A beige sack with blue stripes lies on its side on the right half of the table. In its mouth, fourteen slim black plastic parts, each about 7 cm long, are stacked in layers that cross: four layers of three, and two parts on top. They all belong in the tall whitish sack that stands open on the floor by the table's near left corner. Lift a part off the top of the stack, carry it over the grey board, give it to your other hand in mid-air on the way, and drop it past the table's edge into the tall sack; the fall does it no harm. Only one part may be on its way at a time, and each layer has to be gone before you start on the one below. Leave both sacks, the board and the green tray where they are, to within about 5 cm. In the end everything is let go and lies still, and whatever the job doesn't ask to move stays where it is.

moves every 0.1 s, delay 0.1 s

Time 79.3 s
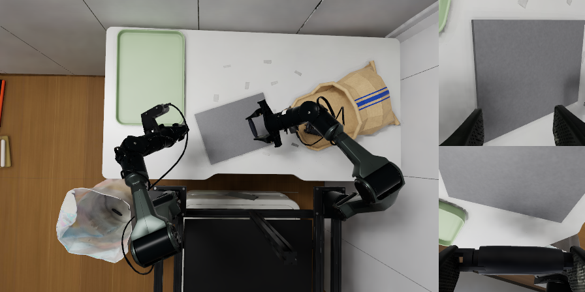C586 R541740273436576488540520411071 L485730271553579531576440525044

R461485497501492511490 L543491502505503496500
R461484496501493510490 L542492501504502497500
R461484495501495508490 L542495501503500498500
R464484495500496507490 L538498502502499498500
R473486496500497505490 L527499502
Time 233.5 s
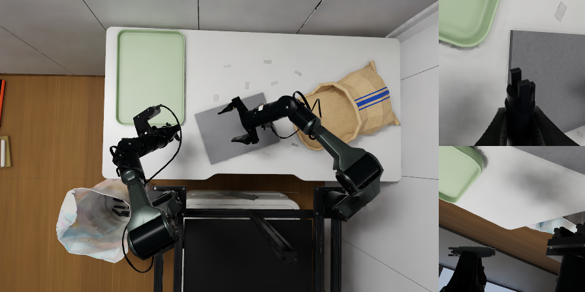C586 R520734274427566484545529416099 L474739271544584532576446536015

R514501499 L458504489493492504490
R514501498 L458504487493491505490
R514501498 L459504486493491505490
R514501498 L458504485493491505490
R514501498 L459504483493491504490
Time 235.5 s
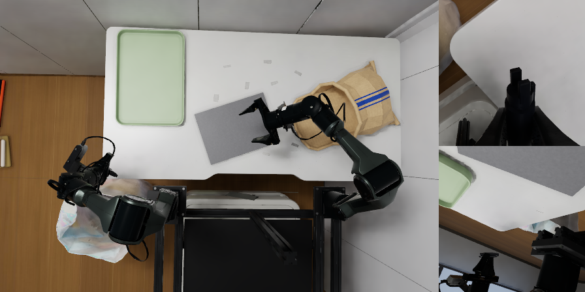C586 R538734273427566484545529416099 L415751235508599510554487583015

R513501496 L470503461493490507490
R513501496 L471503460493490507490
R513501496 L472503460493490507490
R513501496 L474503459493490507490
R512502496 L475503458492490507490
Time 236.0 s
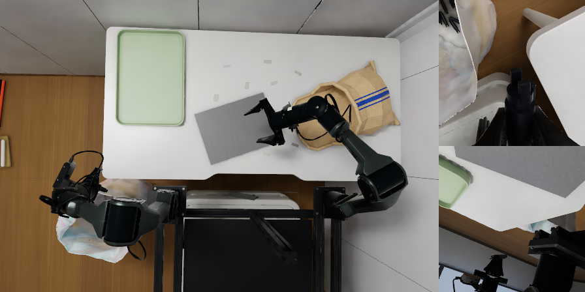C586 R542734272426566484545529415099 L406753221501600503544497590015

R512502495 L476502457492490507490
R511502495 L477502457493491507490
R510502495 L478501456493492507490
R509502496 L479501457494493506490
R508502496 L481501460495494505490
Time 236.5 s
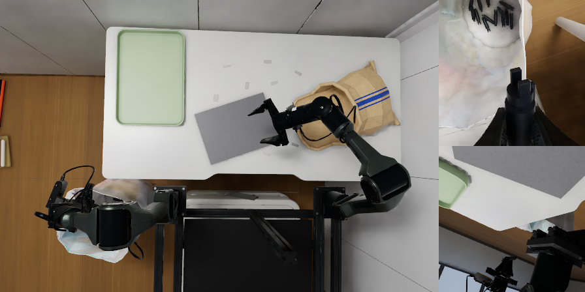C586 R545733272426566484544529415099 L398756204494600493532508594015

R507502496 L485500468497496504490
R507502496 L487499473497497504490
R506503496 L488498476498499503490
R506503495 L489498478498499503490
R506503495 L490498481498499502490
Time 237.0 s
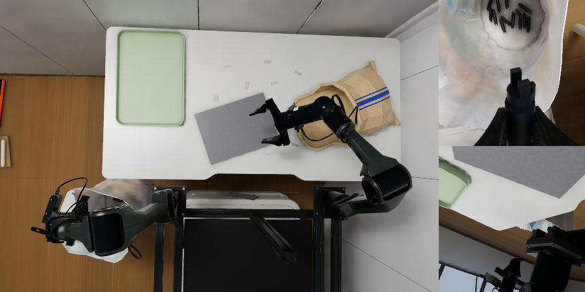C586 R546733272426565484544530415099 L395757194492599491528511595015

R505503496 L491497484498499502490
R505503496 L492497487
R505502496 L492497487
R505502497 L492497487
R504502498 L492497486
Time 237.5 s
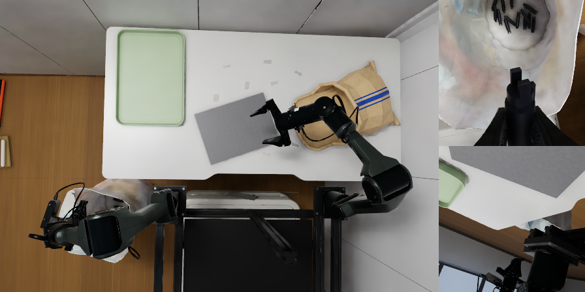C586 R547733271426565483545529416099 L393758190492599490527511596015

R502502499 L492497486
L493497489
L494496492
L494496494
L494496494
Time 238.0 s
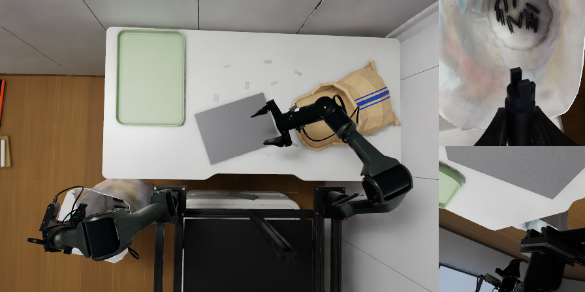C586 R547734271427566482546529416099 L393758188492599490527512595015

L494496494
L494496494
L496496496
L498498497
L499499498
L499499499
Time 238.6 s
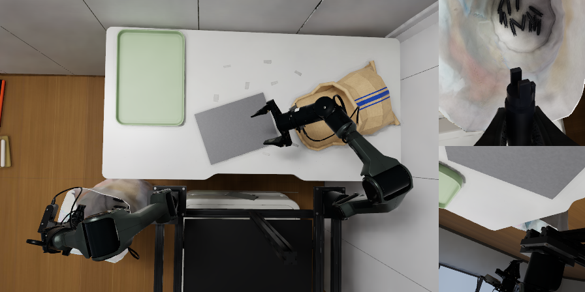C586 R547734271427566482546529416099 L392758187491599489527513596015

hold
hold
hold
L500499500500500500531
L500498500500500500531
L500497500500500500522
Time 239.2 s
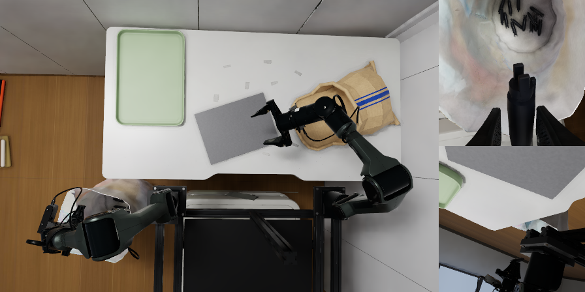C586 R547734271427566482546529416099 L391757187491599489527513595040

L500496500
L501492501
L502489501
L503481501
L503474501
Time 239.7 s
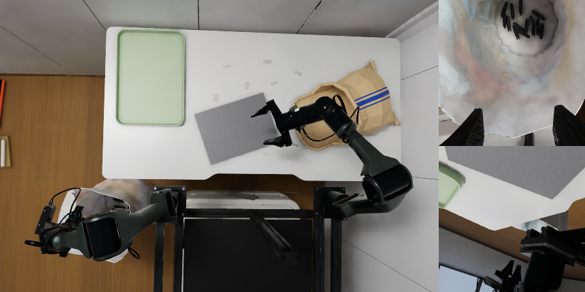C586 R547734271427566482546529416099 L390755187489599489527514595044

L503476501
L504481502
L505489502
L504494502
L503497502
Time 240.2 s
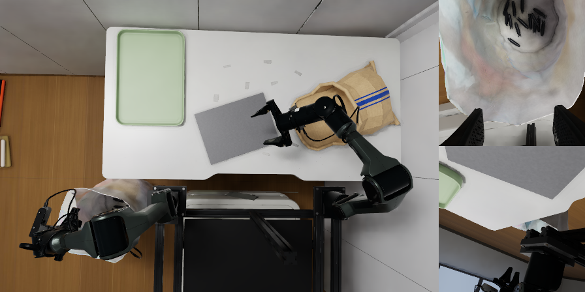C586 R547734271427566482546529416099 L390748186490599488527514595044

L503498503
L503498503
L503498503
L502499502
L502500502
hold
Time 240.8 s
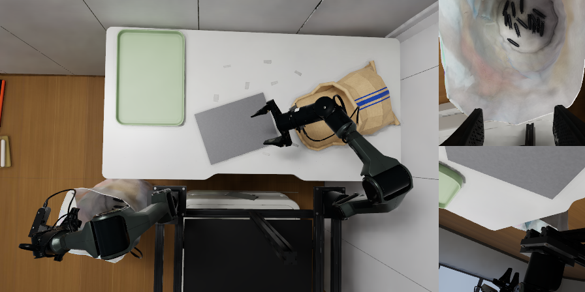C586 R547734271427566482546529416099 L390747187490599488527514595044

hold
hold
hold
hold
hold
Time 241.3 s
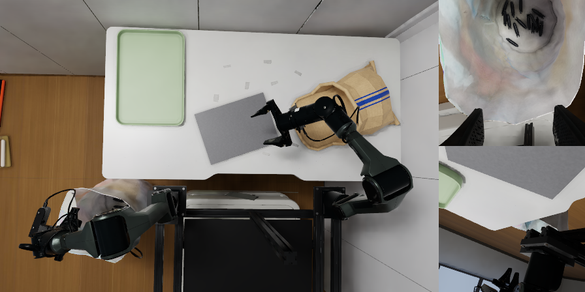C586 R547734271427566482546529416099 L391747187490599489527514595044

hold
hold
hold
hold
hold
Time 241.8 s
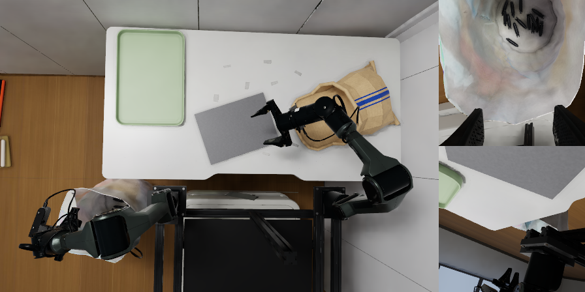C586 R547734271427566482546529416099 L391747187490599489527514595044

hold
hold
hold
hold
hold
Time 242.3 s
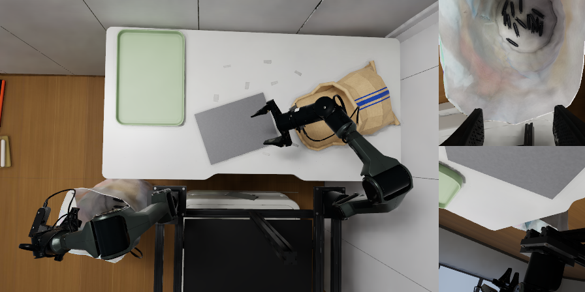C586 R547734271427566482546529416099 L391747187490599489527514595044

done
